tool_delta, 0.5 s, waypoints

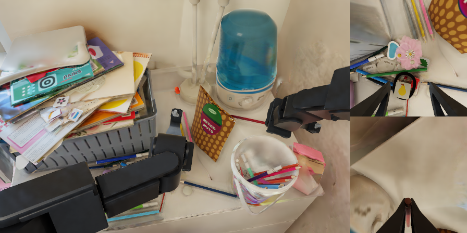R 289 717 546, -9 90 42, -30 38 -87, 7. L -10 669 402, 0 91 42, 99 7 -13, 58. Camera 765, 0 78 63, 100 0 0

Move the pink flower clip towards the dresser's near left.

R509512517500501501494 L501504518505499494501
